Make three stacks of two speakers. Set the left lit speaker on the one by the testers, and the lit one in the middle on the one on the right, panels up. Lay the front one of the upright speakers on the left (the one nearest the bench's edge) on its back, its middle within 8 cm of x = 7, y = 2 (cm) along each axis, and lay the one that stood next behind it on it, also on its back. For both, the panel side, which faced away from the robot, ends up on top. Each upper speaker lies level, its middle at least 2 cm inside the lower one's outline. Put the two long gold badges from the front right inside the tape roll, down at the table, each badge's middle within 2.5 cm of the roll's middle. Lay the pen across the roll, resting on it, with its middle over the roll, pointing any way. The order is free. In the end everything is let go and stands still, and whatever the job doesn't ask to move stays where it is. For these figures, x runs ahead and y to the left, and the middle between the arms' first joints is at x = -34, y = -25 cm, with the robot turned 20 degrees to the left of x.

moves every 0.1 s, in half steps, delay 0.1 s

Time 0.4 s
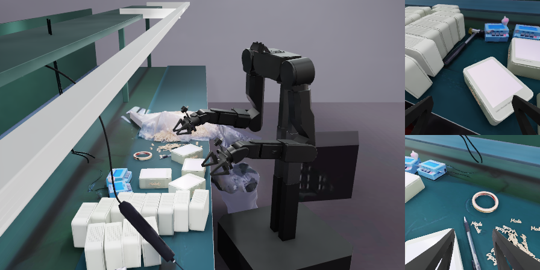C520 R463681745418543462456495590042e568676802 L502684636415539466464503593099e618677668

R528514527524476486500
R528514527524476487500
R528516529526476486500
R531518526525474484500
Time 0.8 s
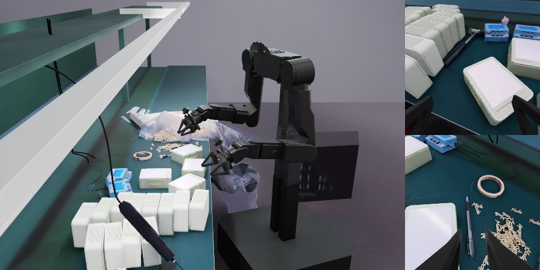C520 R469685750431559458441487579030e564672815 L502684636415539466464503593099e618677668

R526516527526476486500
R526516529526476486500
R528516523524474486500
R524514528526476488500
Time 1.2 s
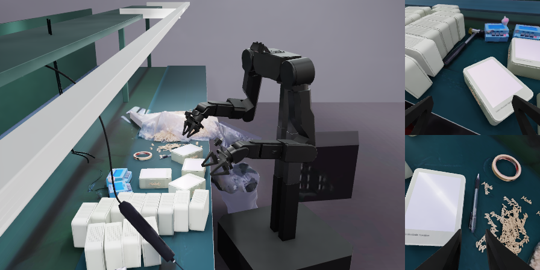C520 R476690754447574459426482564030e560666825 L502684636415539466464503593099e618677668

R523512525524476486500
R521512525524476486500
R518514526526476486500
R521518529524476486500
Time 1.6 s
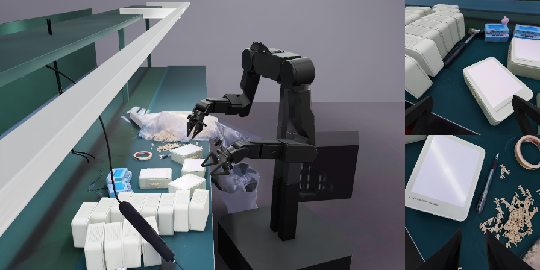C520 R482692758463586464413482546030e554660832 L502684636415539466464503593099e618677668

R521522531525478484500
R519524535527478484500
R519520530525478484500
R520520533527478484500e446454525
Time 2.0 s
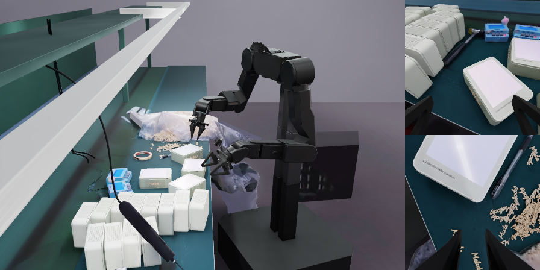C520 R489696763479594475405486527030e547654836 L502684636415539466464503593099e618677668

R519520530527478484500e442450526
R521522535527476484500
R519522530524478486500
R511518523517490489500e460464511
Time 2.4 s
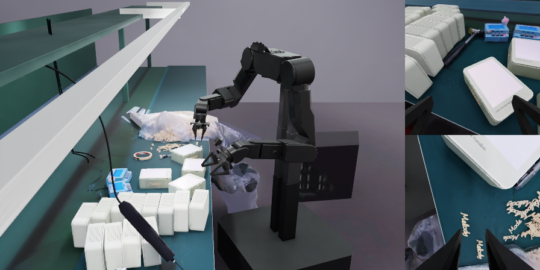C520 R494700767493599489401493508030e537647839 L502684636415539466464503593099e618677668

R500516517510494495500e459460513
R500516528512492496500
R503522520511494493500
R503518514508496495500
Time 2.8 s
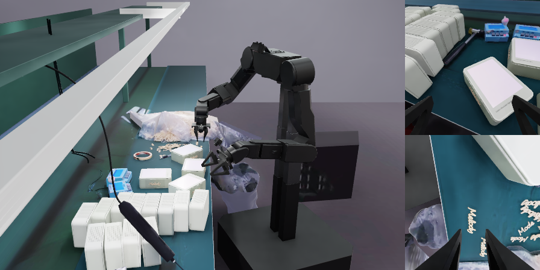C520 R496703769498600496400498501030e532643840 L502684636415539466464503593099e618677668

R497514508e471474502
R497514508e470470506
R495514519507498498500
R494516517
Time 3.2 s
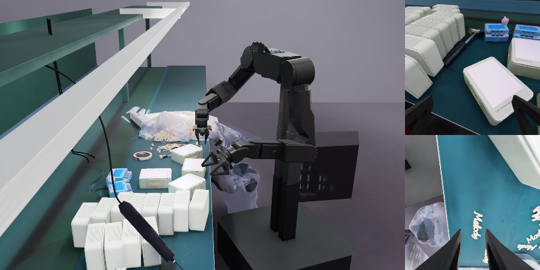C520 R498706769500600498400500498030e528641840 L502684636415539466464503593099e618677668

R494514511
R495506509e487486502
R495504507e486486503
R494500511
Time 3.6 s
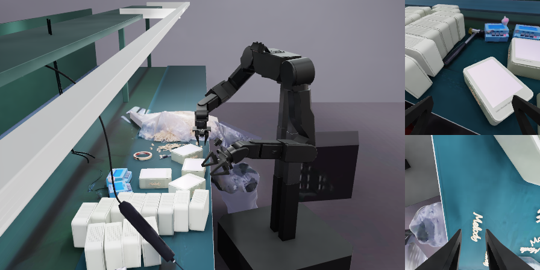C520 R498708770501600498400501498030e527640840 L502684636415539466464503593099e618677668

R491498512
R494498511
R495498509
R496500505
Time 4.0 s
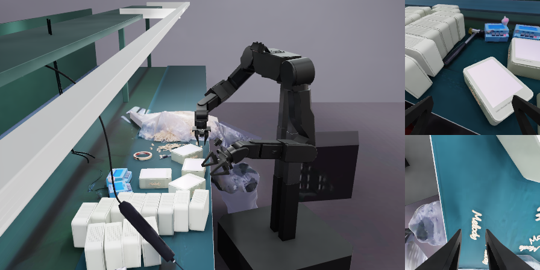C520 R497708771500600499400500498030e526639840 L502684636415539466464503593099e618677668

hold
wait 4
R499506502502504501500
R499512504500508500500
R501514503500508500500
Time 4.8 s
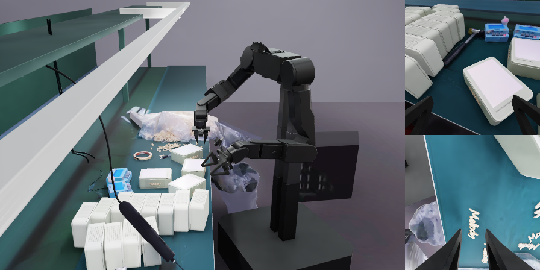C520 R496708771500600499400500501030e526638840 L502684636415539466464503593099e618677668

R503516503501506498500
R508520501501504498500e492496497
R506520500e490494498
R508514501
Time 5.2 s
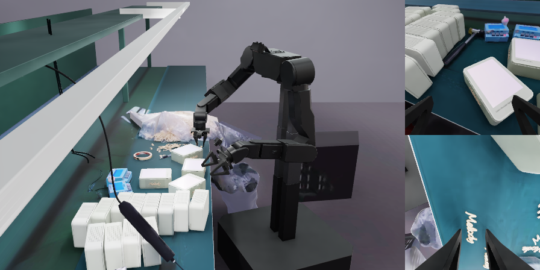C520 R497711771500600499400501506030e526638840 L502684636415539466464503593099e618677668

R499510504
R497510501
R500512500
R500500500
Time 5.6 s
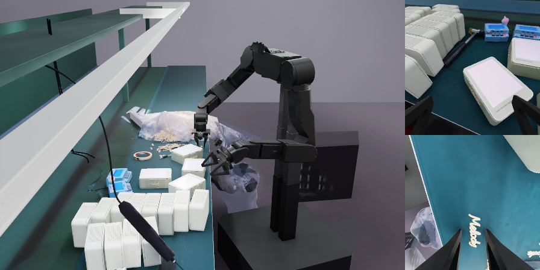C520 R497712772501600499400501505030e525638840 L502684636415539466464503593099e618677668

hold
hold
hold
R501502498500500500470
R501502498500500500470
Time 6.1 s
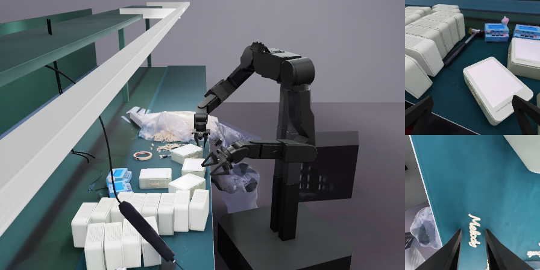C520 R497712772500600499400500505023e525638840 L502684636415539466464503593099e618677668

R503504499500498500485
R503502499500498500489
R503502499500500500489
R503502499500500500489
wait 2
R501480498497506501490
R500460500497514503490
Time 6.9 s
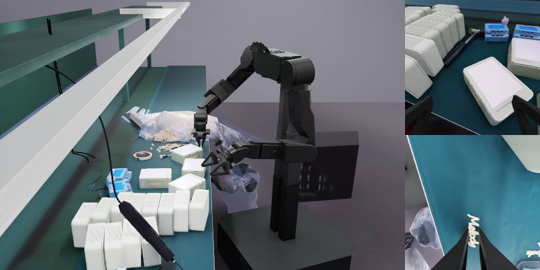C520 R496712772500600500400500506013e525638840 L502684636415539466464503593099e618677668

R494442493493520502490
R481434489492524504490
R458444476493526508490e481484499
R444456467491528507490e471490487
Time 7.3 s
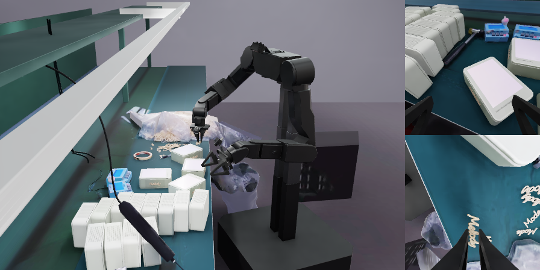C520 R494704771499600497403500523013e526636842 L502684636415539466464503593099e618677668

R455470477495516507490
R456488475495516502490
R445500471495522502490
R430498459492524504490e463510461
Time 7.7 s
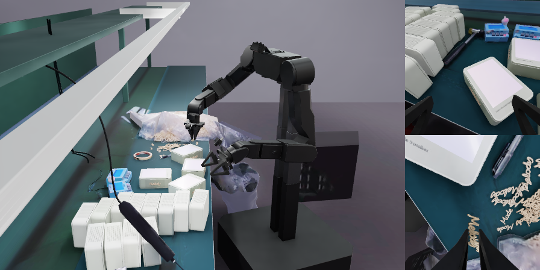C520 R485699767495600496407497537013e521635839 L502684636415539466464503593099e618677668

R430494459492524504490e459502461
R431496466495524502490
R438504460493524502490
R439504458491524501490
